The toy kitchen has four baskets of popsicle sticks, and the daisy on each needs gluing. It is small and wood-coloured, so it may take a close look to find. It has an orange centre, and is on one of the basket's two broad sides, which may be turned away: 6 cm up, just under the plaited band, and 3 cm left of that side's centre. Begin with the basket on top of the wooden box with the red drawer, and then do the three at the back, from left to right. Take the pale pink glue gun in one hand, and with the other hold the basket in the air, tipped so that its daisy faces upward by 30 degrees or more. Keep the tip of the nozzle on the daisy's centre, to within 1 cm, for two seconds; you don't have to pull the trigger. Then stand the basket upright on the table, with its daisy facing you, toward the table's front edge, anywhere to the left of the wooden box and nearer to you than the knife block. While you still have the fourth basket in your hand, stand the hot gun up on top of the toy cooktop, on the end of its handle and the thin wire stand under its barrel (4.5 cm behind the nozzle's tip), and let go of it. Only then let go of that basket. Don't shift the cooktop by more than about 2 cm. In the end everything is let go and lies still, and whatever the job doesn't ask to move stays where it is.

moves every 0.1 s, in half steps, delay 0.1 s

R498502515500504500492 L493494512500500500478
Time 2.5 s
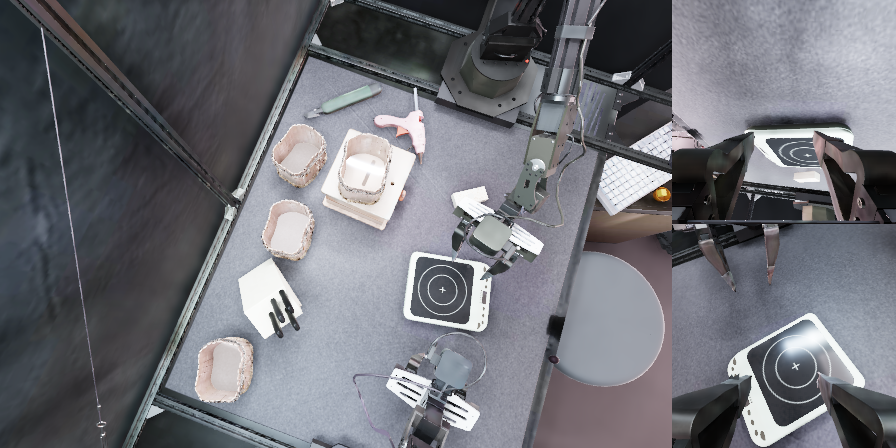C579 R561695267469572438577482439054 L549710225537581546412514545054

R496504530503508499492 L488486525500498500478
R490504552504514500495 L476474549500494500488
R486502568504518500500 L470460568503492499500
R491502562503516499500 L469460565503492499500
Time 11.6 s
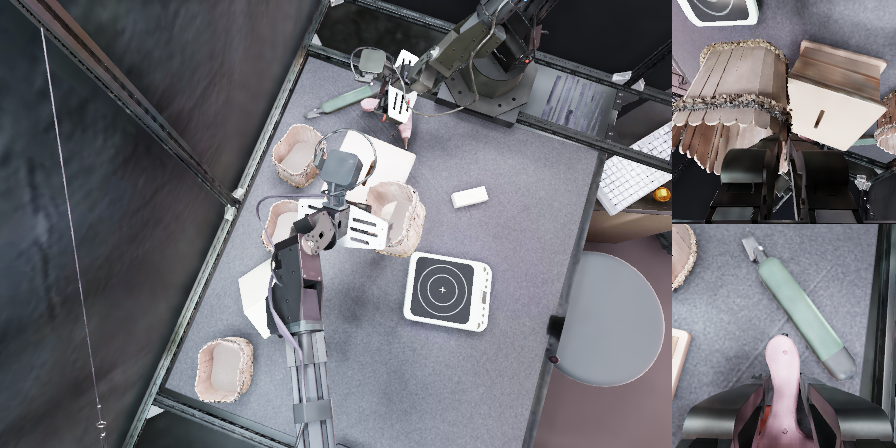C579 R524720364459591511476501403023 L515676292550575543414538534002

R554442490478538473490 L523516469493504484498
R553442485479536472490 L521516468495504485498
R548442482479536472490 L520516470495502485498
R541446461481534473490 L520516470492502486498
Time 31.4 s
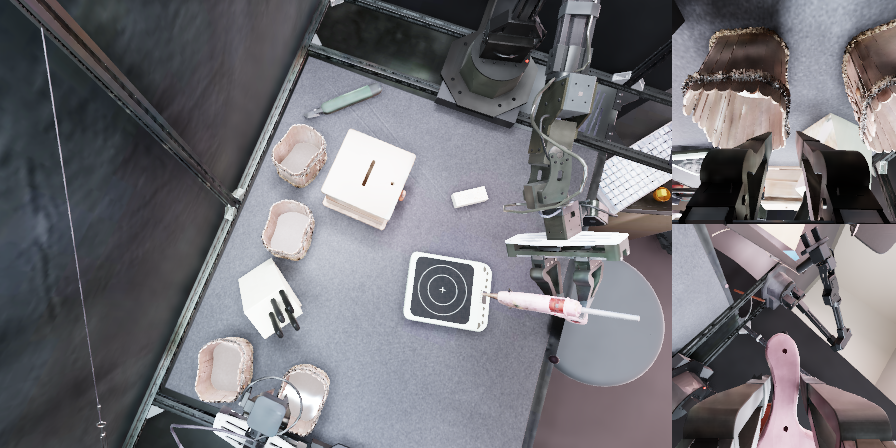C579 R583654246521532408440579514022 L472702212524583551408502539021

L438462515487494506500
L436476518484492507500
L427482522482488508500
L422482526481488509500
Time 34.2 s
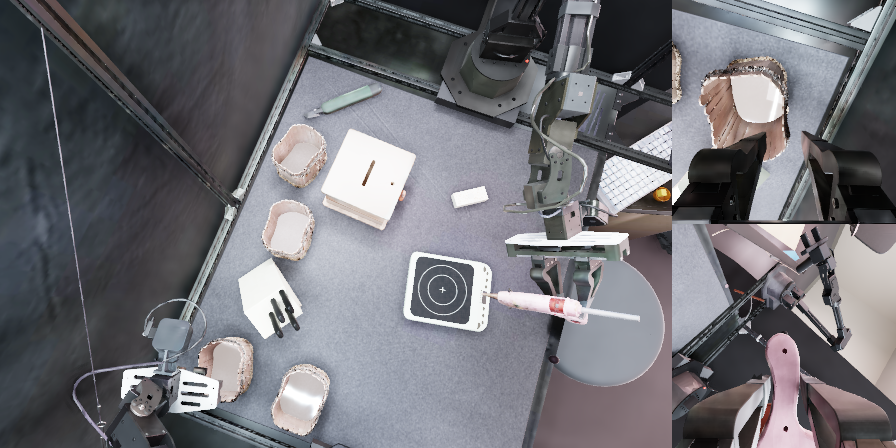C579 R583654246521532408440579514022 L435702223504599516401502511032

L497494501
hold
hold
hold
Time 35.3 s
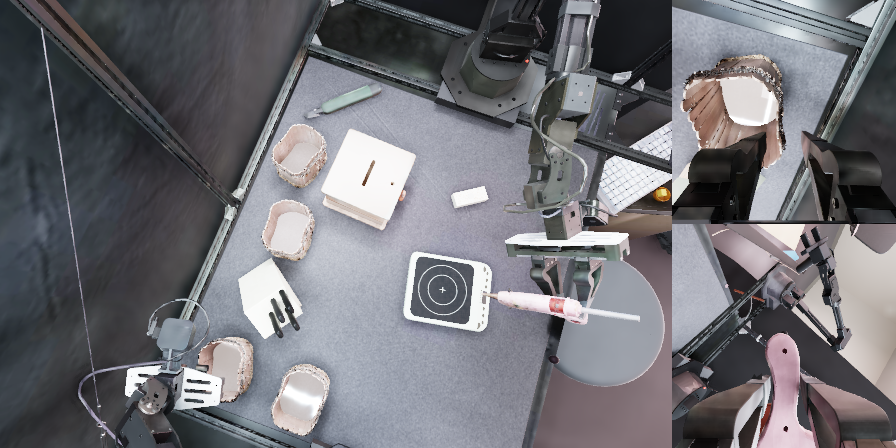C579 R583654246521532408440579514022 L434707223501598519401499511032

L508532491496500495500
L507520492496500495500
L505516491496500495500
L505516491
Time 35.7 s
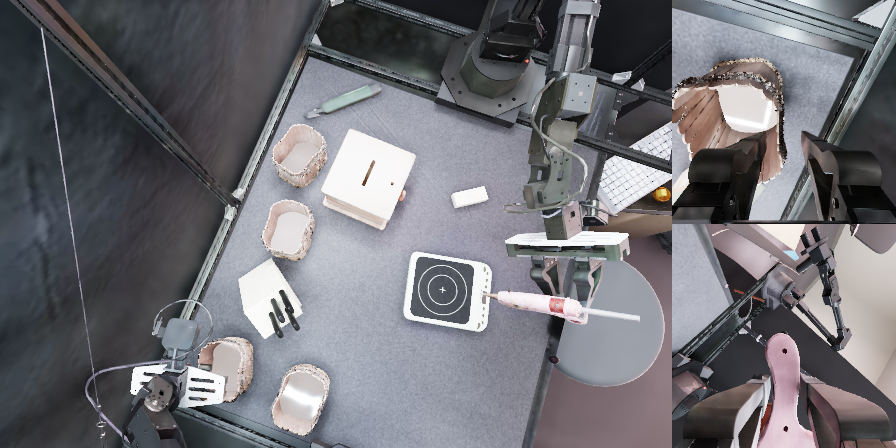C579 R583654246521532408440579514022 L434710223502598518401500511032

L505516491
L504510493
L504508493
L503504495499500497468
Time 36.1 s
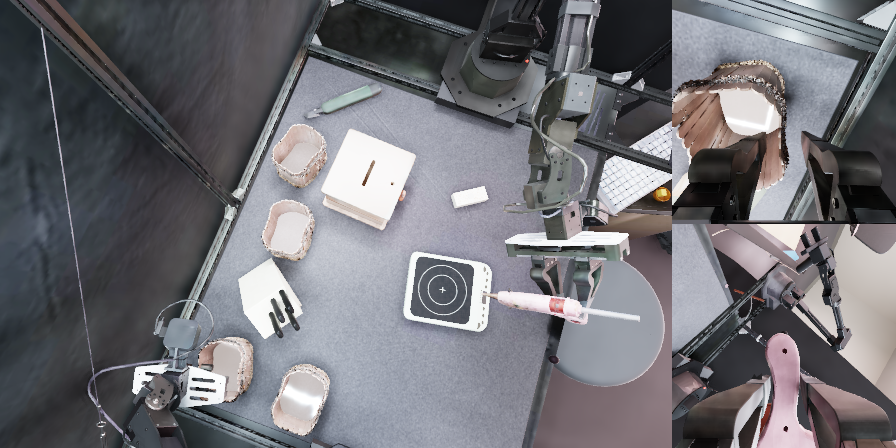C579 R583654246521532408440579514022 L435712223503598517401501511032

L502504497501500498468
L499502497500498500482
hold
hold
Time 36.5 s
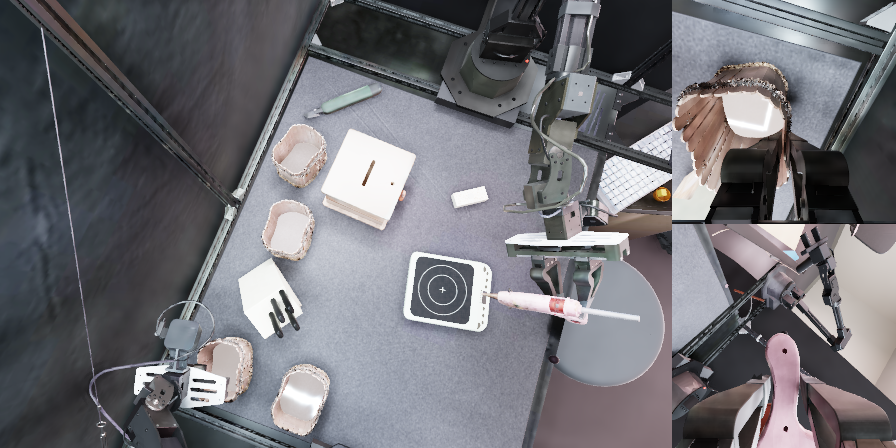C579 R583654246521532408440579514022 L435712222504598517401502511003

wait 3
L501488498
L504476498
L512450491501500498498
L518426490
L514428492
L515424495503500502498
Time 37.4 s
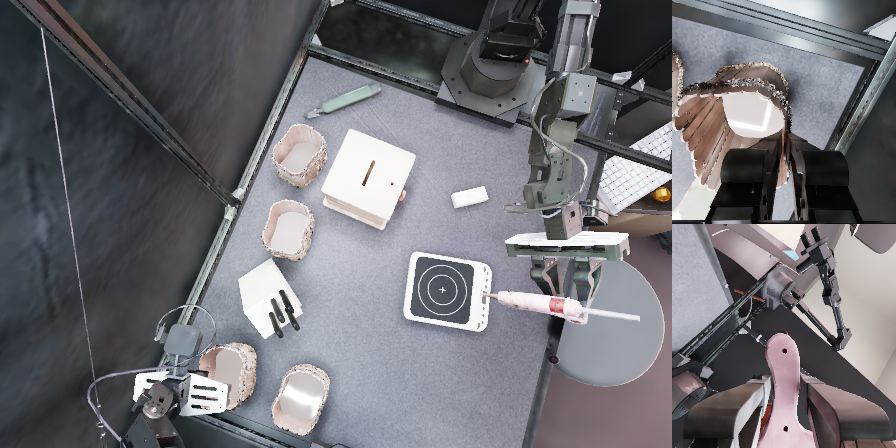C579 R583654246521532408440579514022 L438706220506599516401504511003

L518418492504500500498
L522408490
L510432494
L513432494504500500498
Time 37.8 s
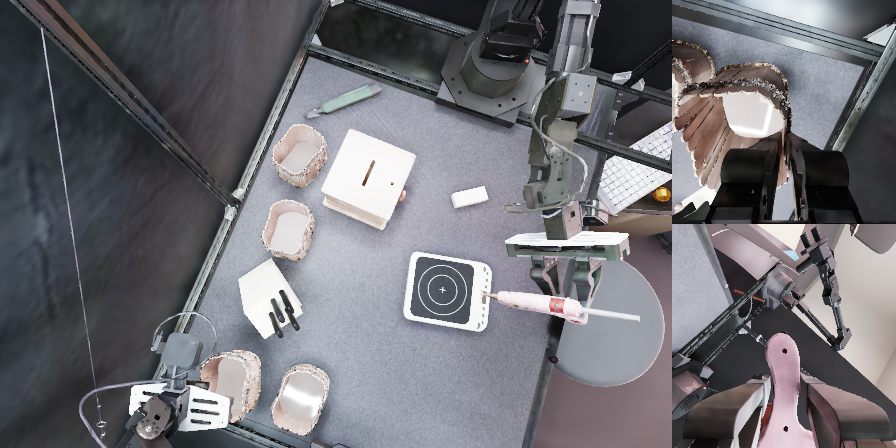C579 R583654246521532408440579514022 L443695217507598516401506511003

L518424492
L522410490
L515432495
L517434494504500500498
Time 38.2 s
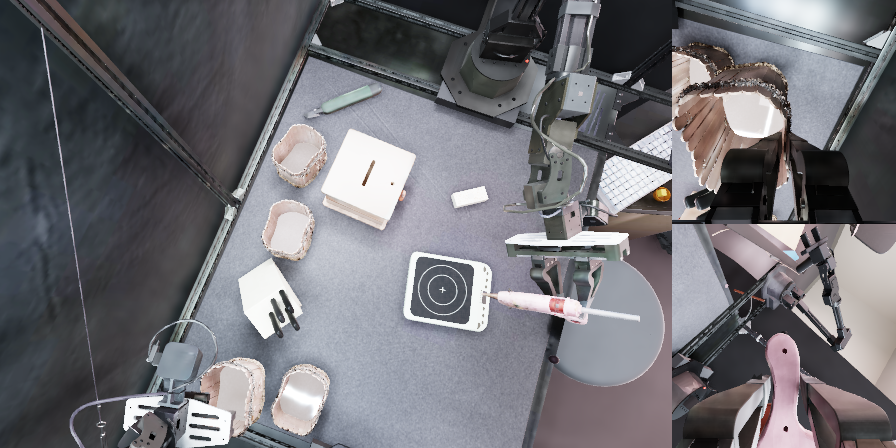C579 R583654246521532408440579514022 L446684214508598517401507512003

L521426492
L525412489505500499498
L515434495
L521436496504502498498
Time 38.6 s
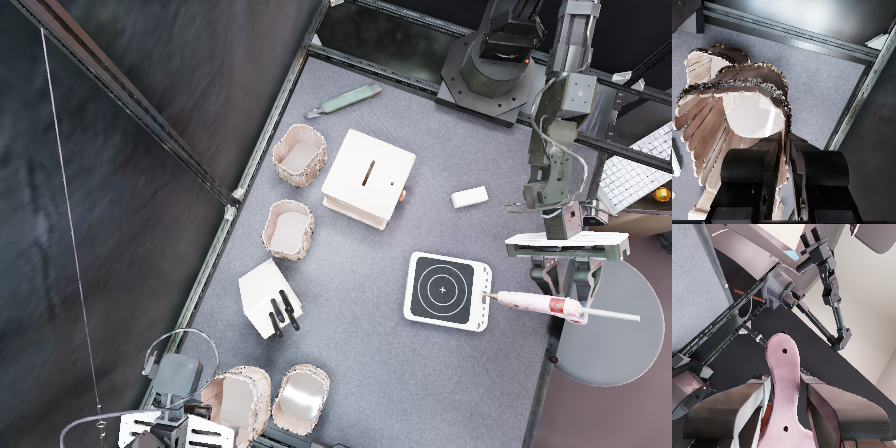C579 R583654246521532408440579514022 L450674212510598517401508512003

L530430497504502498498
L534426497505502496498
L547438514506504490498
L562450529506506482498
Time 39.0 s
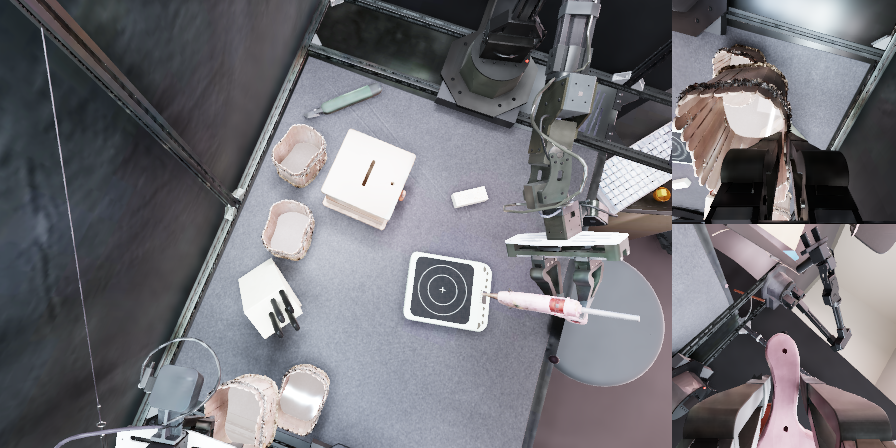C579 R583654246521532408440579514022 L455664210514597518401512512003

L560462533506508482498
L562474541506512482498
L565484547503512479498
L574490555503514474498
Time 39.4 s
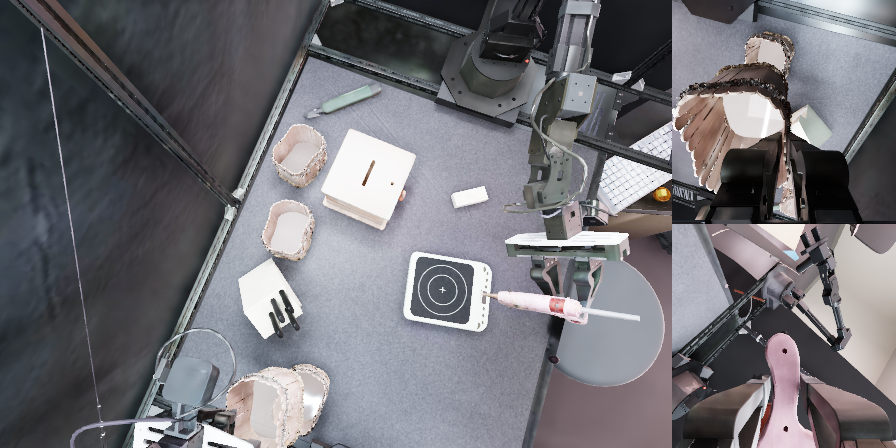C579 R583654246521532408440579514022 L465660215525595519404523515003

L551492539503510483498
L551492539501512482498
L560492544499512478498
L574492552498516476498
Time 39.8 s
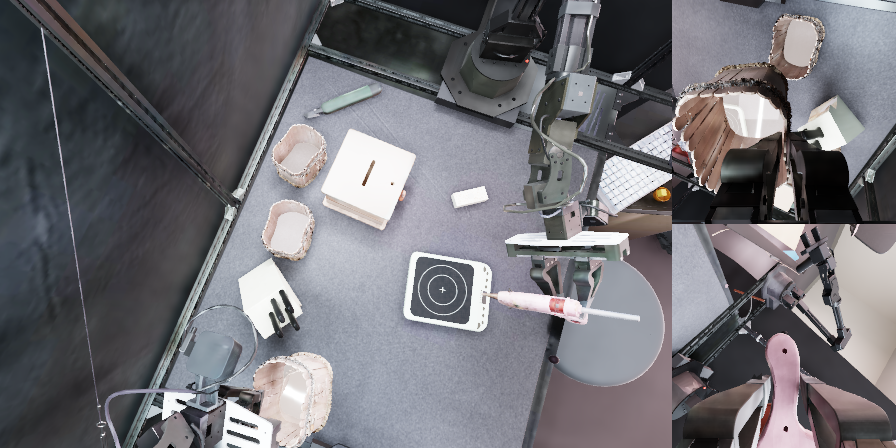C579 R583654246521532408440579514022 L476660222540590517409536520003

L554492539500514484498
L554492539497514485498
L560492544497514482498
L575492551497518477498
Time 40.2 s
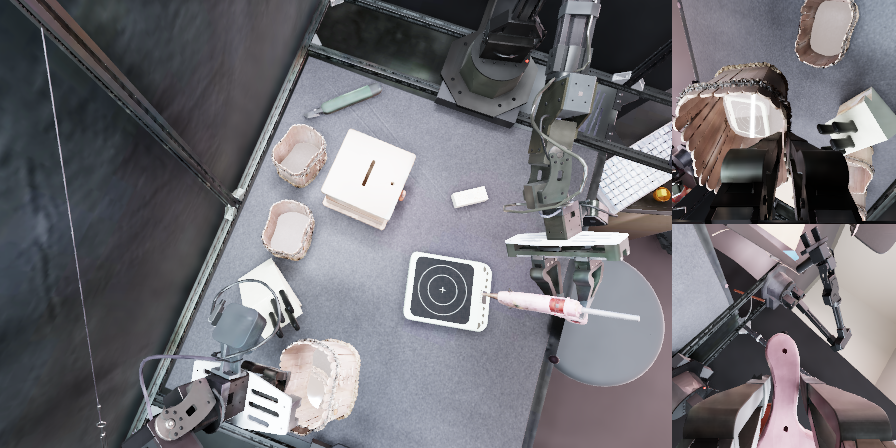C579 R583654246521532408440579514022 L484660227549586512414545524003

L557490538498516483498
L555492537496516486498
L561492543496516484498
L575492551493520480498
